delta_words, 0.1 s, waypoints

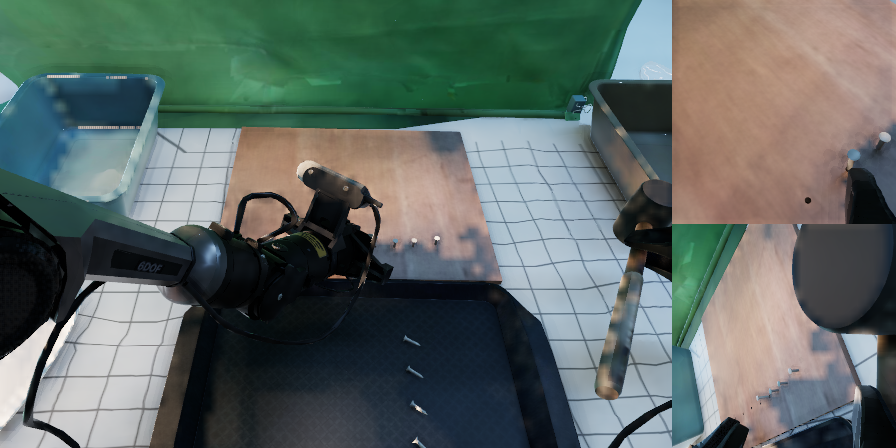R 360 408 344, -50 53 68, 49 82 -28, 19. L 45 464 401, 50 53 69, 82 -2 -58, 16. Camera 531, 2 74 67, 100 -3 0

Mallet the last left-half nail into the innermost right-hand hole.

R right 1 tipaway 0 close 19 L left 2 up 1 near 2 tipaway 0 close 1
